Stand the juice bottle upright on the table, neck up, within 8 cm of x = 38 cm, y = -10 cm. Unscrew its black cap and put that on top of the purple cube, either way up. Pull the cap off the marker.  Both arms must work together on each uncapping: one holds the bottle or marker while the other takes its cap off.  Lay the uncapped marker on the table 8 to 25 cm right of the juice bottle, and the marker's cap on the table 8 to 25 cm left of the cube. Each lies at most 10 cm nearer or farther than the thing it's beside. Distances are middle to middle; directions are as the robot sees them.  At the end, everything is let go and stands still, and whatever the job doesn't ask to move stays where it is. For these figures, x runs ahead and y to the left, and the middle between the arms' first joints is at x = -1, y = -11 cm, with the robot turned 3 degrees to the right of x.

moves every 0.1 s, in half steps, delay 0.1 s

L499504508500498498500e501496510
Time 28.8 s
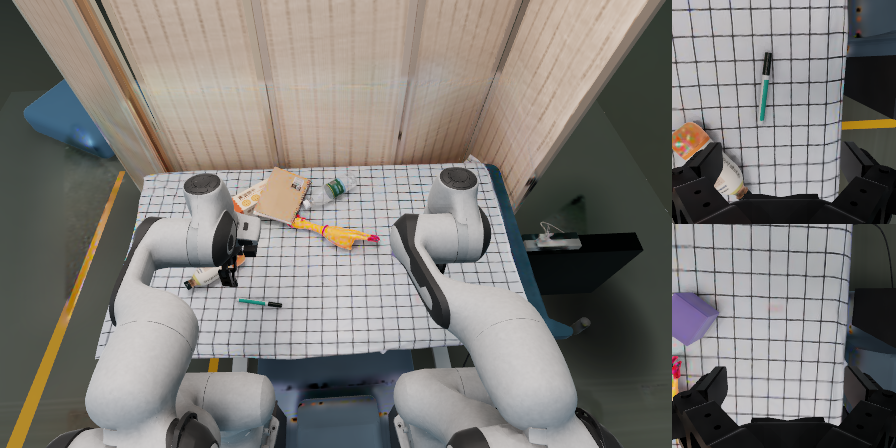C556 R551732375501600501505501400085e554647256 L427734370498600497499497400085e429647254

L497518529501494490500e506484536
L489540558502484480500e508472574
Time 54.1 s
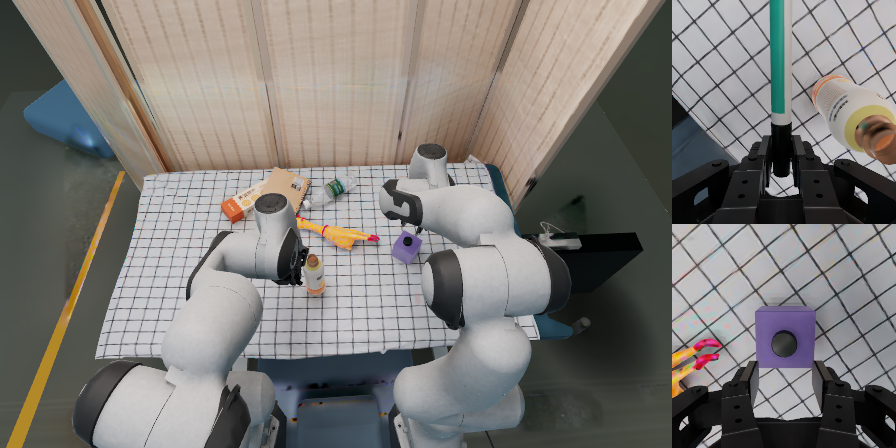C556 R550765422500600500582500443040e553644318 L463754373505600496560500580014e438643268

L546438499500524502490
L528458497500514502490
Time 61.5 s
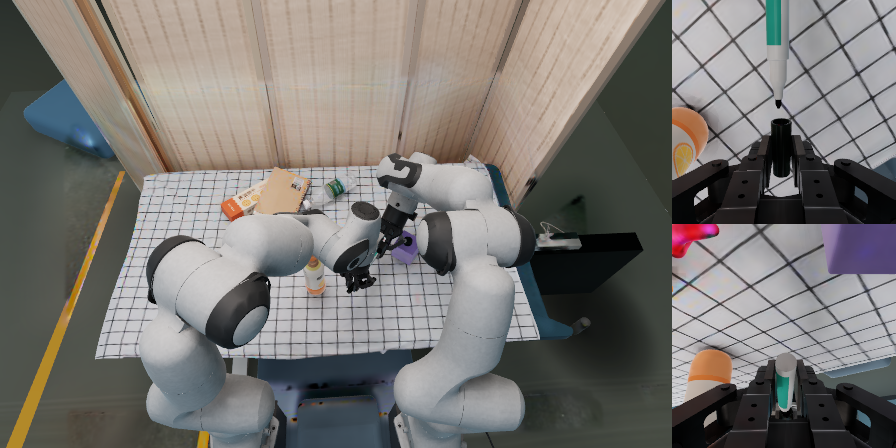C556 R523782408458569440582500443013e558665351 L503778378492599489582500442015e442645315

L498500496
hold
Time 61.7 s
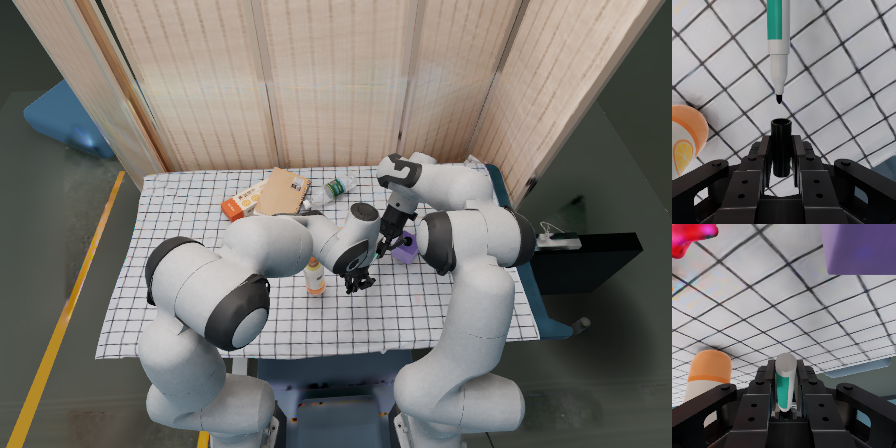C556 R523782408458569440582500443013e558665351 L503778378492599489582500442015e442645315

hold
hold
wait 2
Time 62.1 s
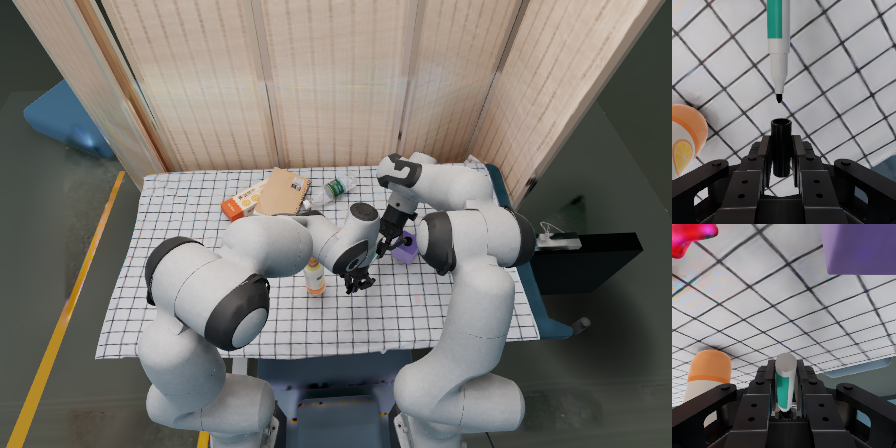C556 R523782408458569440582500443013e558665351 L502778377493599489582500442015e442645315

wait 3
R513504494502508500490
R525506489504514498490
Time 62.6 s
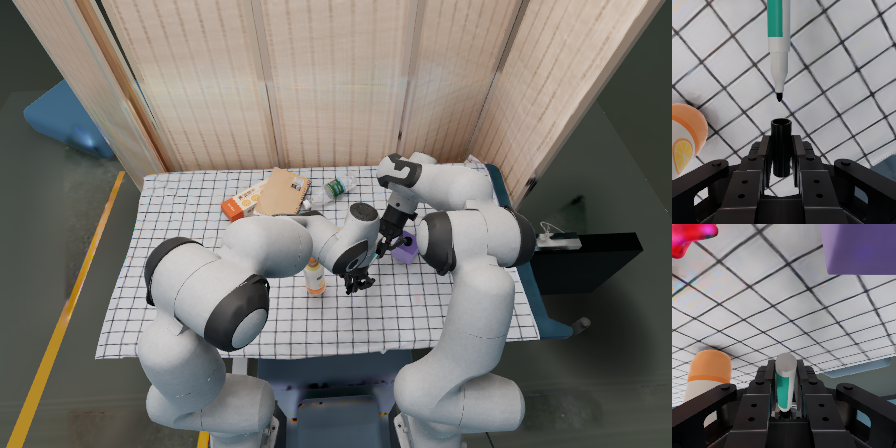C556 R523782408458569441581499442013e558665350 L502778377493599489582500442015e442645315

R538508480506520497490 L500502516502506500490
R537506474506522495490 L497504530502512500490
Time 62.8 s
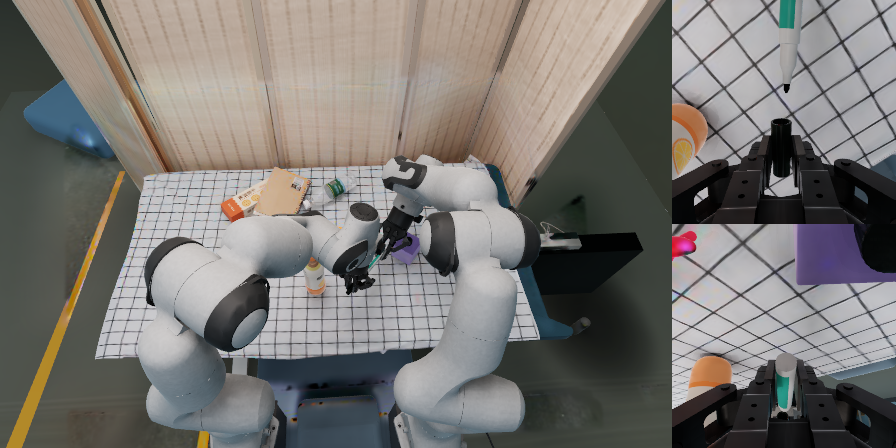C556 R528783406455570445577499436013e560662348 L502778378493599489581500441015e442645315

R530508466504524498490 L498510549500516500490
R526510461504526498490 L498514557500520498490
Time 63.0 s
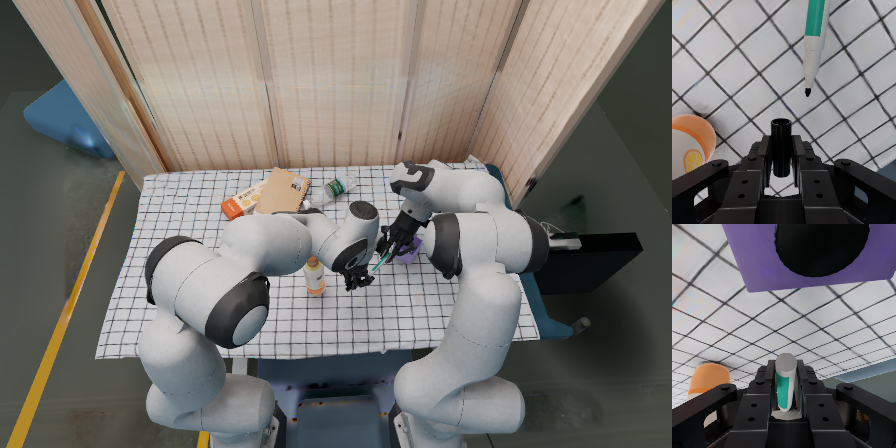C556 R532783403451571450571499429013e561659344 L502779382493599490577500436015e442646318

R515510454504526498490 L501516560502520498490
R508510451504524498490 L503516558502520500490
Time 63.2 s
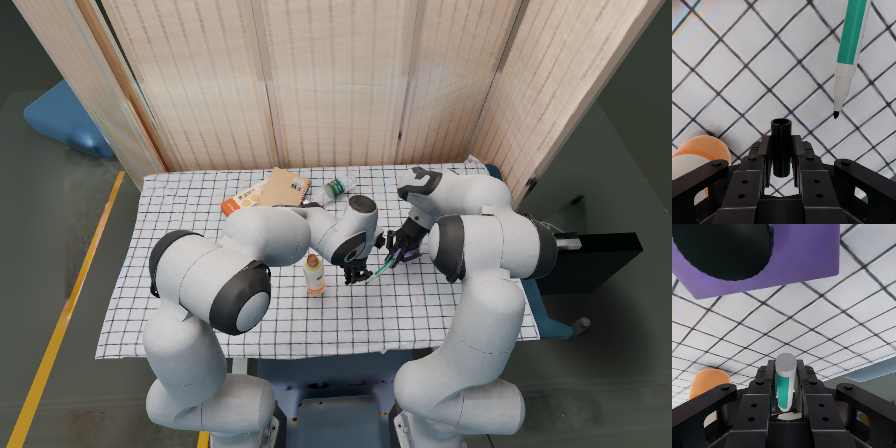C556 R533784400448572454565499424013e561657341 L502780387493599491573499432015e442648322

R496510450504524500490 L504524552502520500490
R495512452504526500490 L506530552500520500490
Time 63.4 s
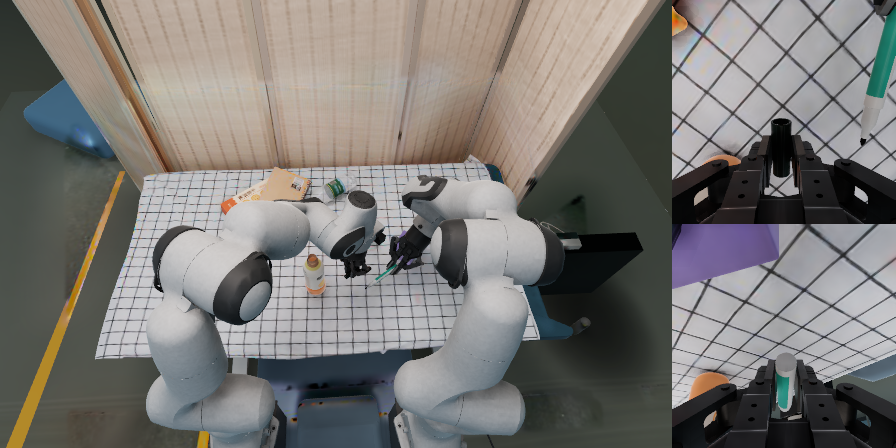C556 R534785395445572459558499419013e561654337 L502781393493599492568499426015e442650326

R491520455502526502490 L503540544502520500490
R491528459502524502490 L505544542502520500490
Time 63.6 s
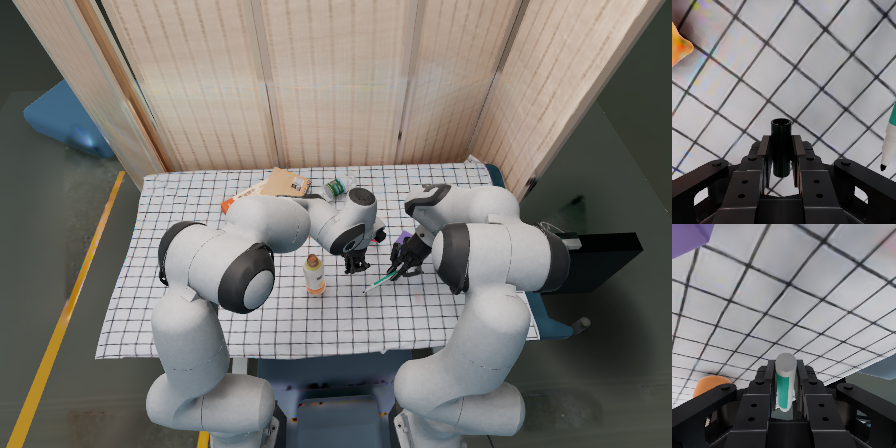C556 R533787390441573465550499414013e561651333 L503785397493600493562499421015e442653331

R494542479502524502490 L503552528502520500490
R499548492500524502490 L503554522502520500490
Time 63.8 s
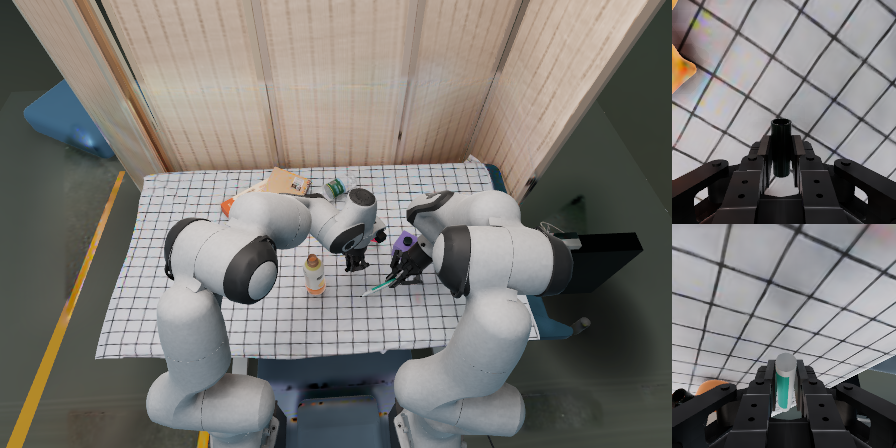C556 R533790386438572470542499409013e561650332 L503789401493600494556499417015e442656336

R500544502500514502490 L501548512502510502490
R500540502 L501540506
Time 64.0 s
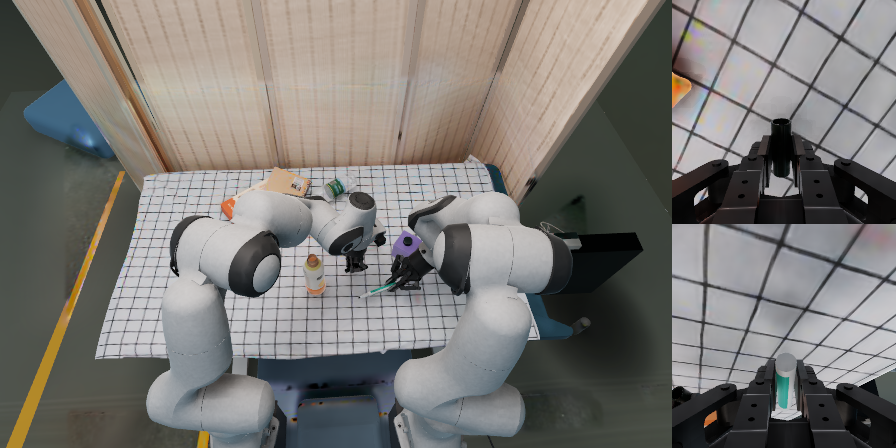C556 R533795385435572475535499407013e562652333 L503795402493600495550499414015e443659339

R496526504 L500526504
R496518502 L500520504
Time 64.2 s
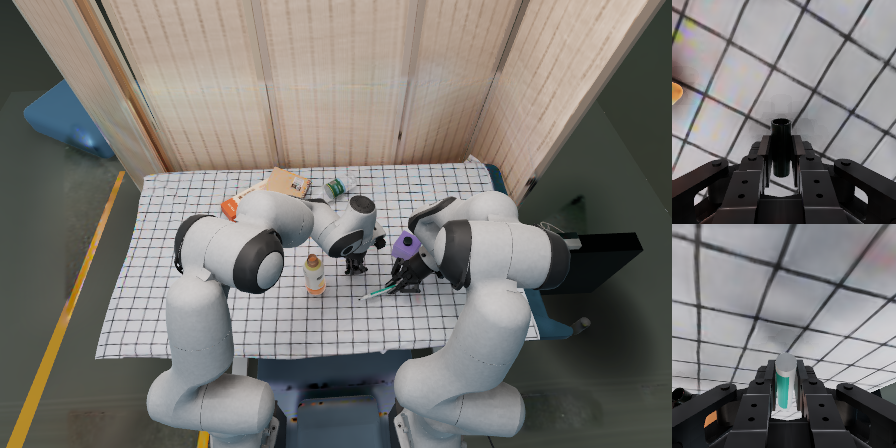C556 R533798385435572475535499406013e563654336 L503798402493600495550499414015e444660341

R500512502 L500516504
R500510502 L500512504
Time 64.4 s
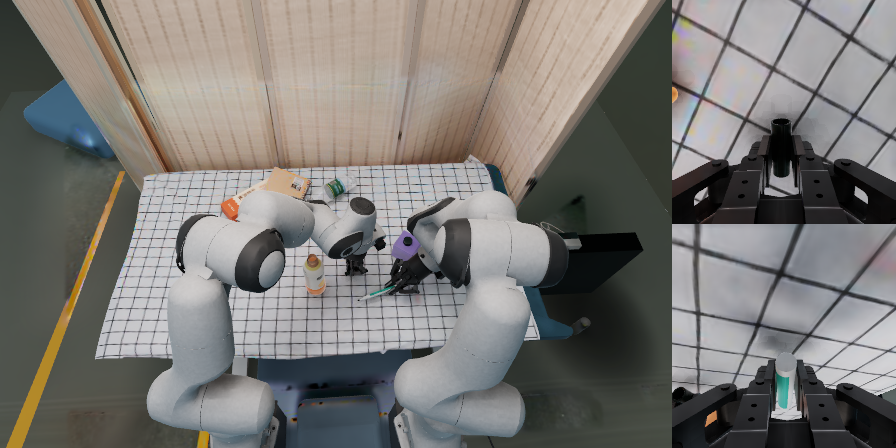C556 R532800386435572475535499406013e563654337 L503800402493600495550500414015e444661342

R500508502502502500525 L500508504500500500523
R500506500502502500525 L500506504500500500523
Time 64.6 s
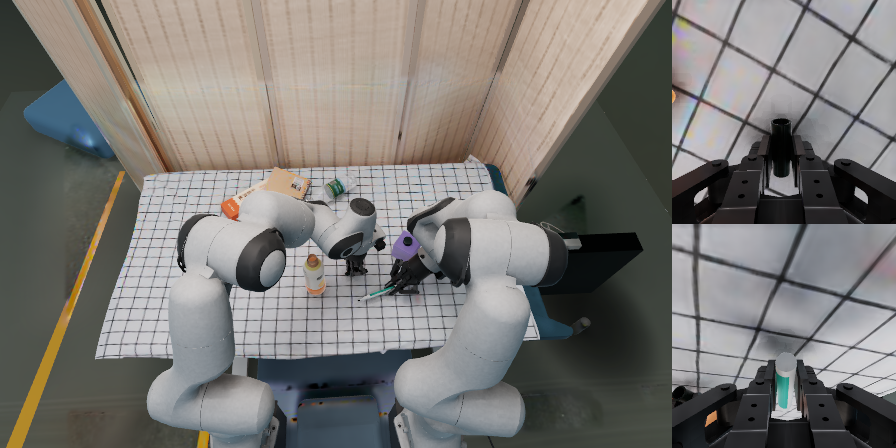C556 R532800386435572475535500406013e563655338 L503800403493600495550500414015e444662342

R500504498500500500525 L498506502500500502523
R500502498500500500516 L500506502500500502515
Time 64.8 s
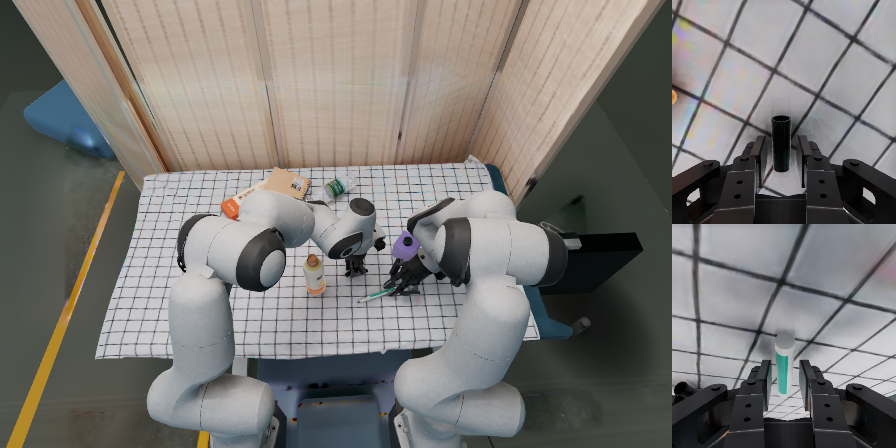C556 R532801386435572476534500406026e563655338 L503801403493600495550499414027e444662343

R500502500500500500508 L500504502500500502506
L500502502
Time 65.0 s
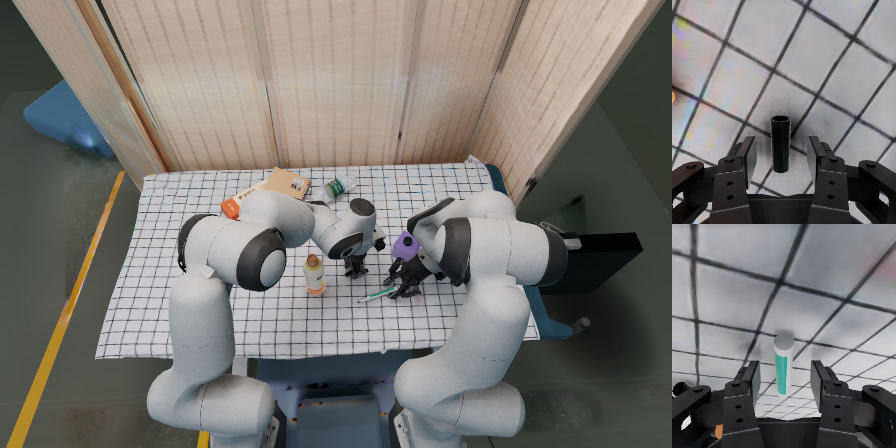C556 R532801386435572476535500406038e563655338 L503801403493600495550499414038e444662343

R500486500 L498488502
R500472500 L500474502
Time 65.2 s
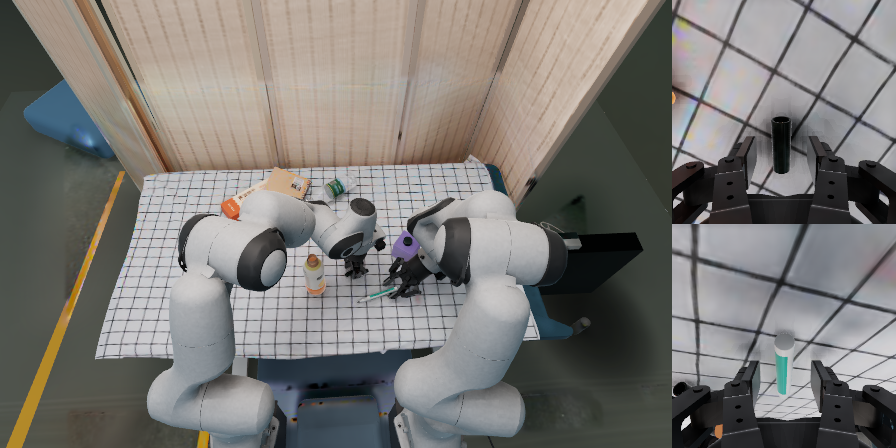C556 R532801386434572476535500406038e563655338 L503801403492600495550500414038e444662343

R500446498500500500510 L500446500500500500510
R502430496500500498510 L500430496500500500510
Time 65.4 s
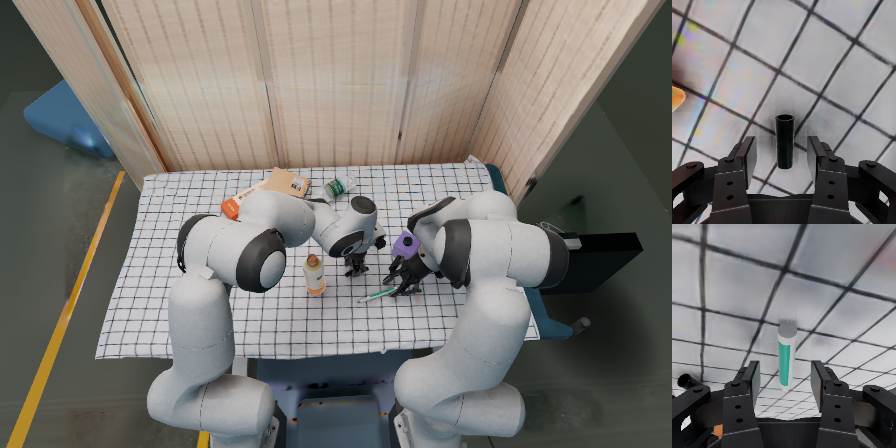C556 R532797386434571476534500406040e562653335 L503797404492600496550500414039e444660341

R504426496500500498540 L495424494500500500540
R502428496500500500537 L497430494498500500537
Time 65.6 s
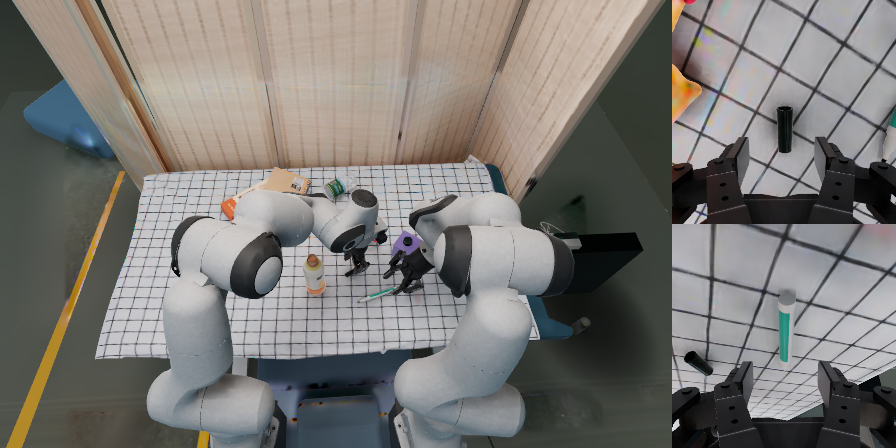C556 R532788386435572476535500406050e560649328 L503787404492600497551501414049e443656336

R502450496498500500535 L499450494498502498535
R502466496498500500527 L500466496498502498527
